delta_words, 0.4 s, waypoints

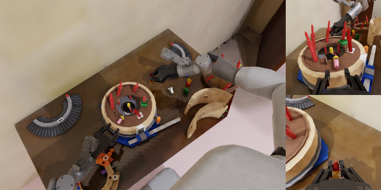R 42 813 551, -86 50 11, 13 0 99, 15. L -120 781 276, 52 15 84, 85 5 -53, 34. Camera 901, 0 88 48, 100 0 0

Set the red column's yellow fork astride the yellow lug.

R down 19 away 1 tipaway 0 close 15 L right 0 tipaway 0 open 1
